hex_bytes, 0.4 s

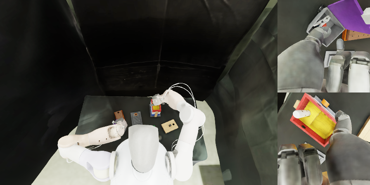R 166 1179 676, 13 85 50, 99 -13 -3, 93, tips -62 -44 199, -61 -157 198, -22 -78 97, -3 -80 91, 16 -85 80. L -178 1233 461, -44 87 22, 46 1 89, 25, tips -43 79 195, -41 112 195, -25 78 97, -3 80 93, 15 86 83. Camera 1352, -1 83 56, 100 1 0

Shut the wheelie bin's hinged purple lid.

8008008008008008000118008008008008008008008008008008008008008008009AC86F6798717C7801B73800800800800800800800800800800800800800800800
